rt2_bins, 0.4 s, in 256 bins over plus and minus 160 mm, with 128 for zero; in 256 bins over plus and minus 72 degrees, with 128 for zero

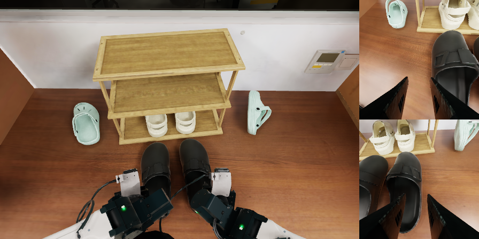R 221 -94 105, 78 5 -63, 2 -100 -5, 42. L 191 174 115, 64 30 -71, 31 -94 -12, 42. Camera -11 9 786, 59 1 -80, 2 -100 0

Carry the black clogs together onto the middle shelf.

0 128 129 128 128 128 129 140 128 102 122 120 120 120 139
